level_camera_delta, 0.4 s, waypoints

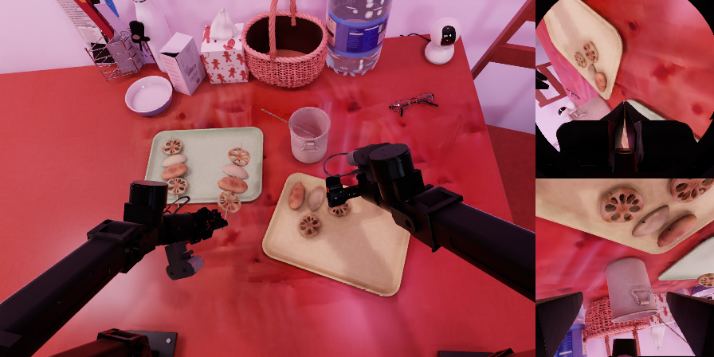R 112 662 365, -35 68 65, -93 -19 -31, 87. L -158 689 283, 64 69 34, -74 67 4, 1. Camera 778, -8 87 49, 100 9 0

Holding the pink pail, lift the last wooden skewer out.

R484540590535451499501 L462516581502466519499
